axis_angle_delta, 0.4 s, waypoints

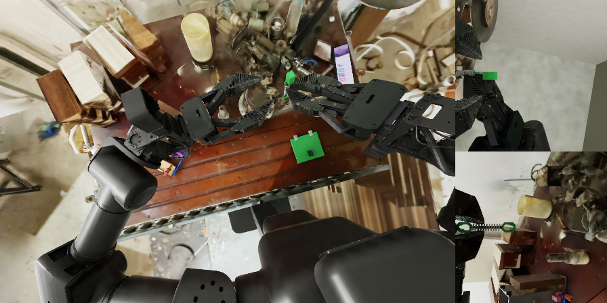R 388 -29 378, 67 52 -54, -65 76 -8, 10. L 386 39 409, 18 -98 8, -96 -16 21, 50. Camera 288 136 700, 1 1 -100, -25 -97 -1

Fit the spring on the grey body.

right position: 0.0 -0.1 0.0; rotation: 0.59 -0.34 0.73 0.2; gripper: 0.0
left position: 0.6 -2.8 0.1; rotation: 0.95 -0.13 0.29 0.8; gripper: 2.5
